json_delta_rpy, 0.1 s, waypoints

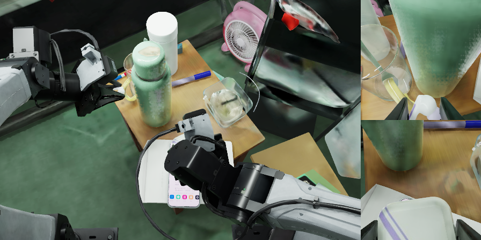R 195 -36 102, 68 26 -68, 32 -95 -4, 64. L 318 120 129, 26 -75 -61, -95 -30 -3, 27. Camera -24 -24 718, 41 1 -91, -2 -100 -2

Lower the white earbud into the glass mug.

{"right": {"position": {"x": -51.4, "y": 4.3, "z": -28.9}, "rotation": {"roll": -3.0, "pitch": 0.8, "yaw": 14.6}, "grip": 0.62}, "left": {"position": {"x": 50.0, "y": 11.5, "z": 28.2}, "rotation": {"roll": 15.4, "pitch": 12.5, "yaw": -4.0}, "grip": 0.25}}
